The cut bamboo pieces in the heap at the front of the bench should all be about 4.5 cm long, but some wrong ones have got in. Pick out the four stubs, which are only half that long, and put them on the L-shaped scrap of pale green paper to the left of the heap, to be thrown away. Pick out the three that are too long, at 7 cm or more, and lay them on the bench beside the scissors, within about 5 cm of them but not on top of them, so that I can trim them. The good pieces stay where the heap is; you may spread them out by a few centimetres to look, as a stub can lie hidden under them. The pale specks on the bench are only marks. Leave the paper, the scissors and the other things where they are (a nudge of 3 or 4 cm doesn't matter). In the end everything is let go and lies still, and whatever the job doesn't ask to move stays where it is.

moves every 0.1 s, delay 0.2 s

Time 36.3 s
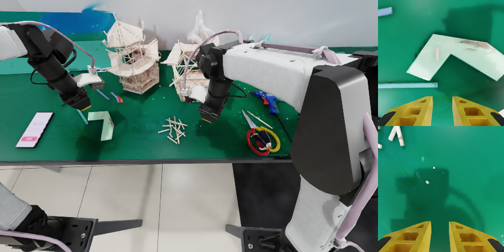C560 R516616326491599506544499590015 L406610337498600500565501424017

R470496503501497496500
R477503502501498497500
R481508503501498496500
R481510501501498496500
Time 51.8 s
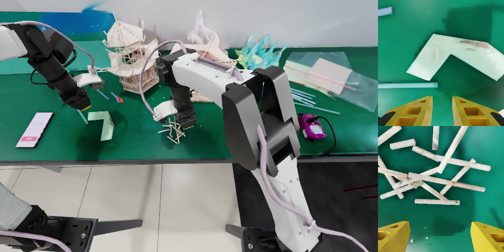C560 R494624329498600501462499592054 L406610337498600500565501424018

R497502497500496499500
R497501497500497500500
R497500498
hold
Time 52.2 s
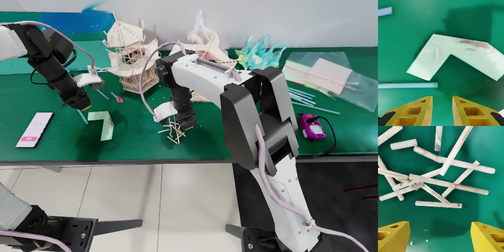C560 R494625329499600500460500592054 L406610337498600500565501424018

hold
hold
hold
R500506499
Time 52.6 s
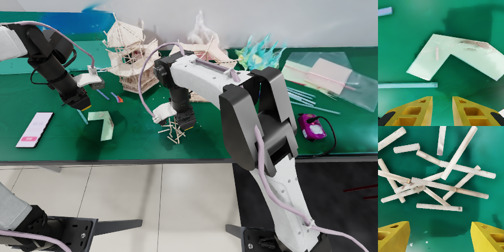C560 R493625329499600500458500591054 L406610337498600500565501424018

R500512497
R501515496
R501512497
R500508499
R500507499
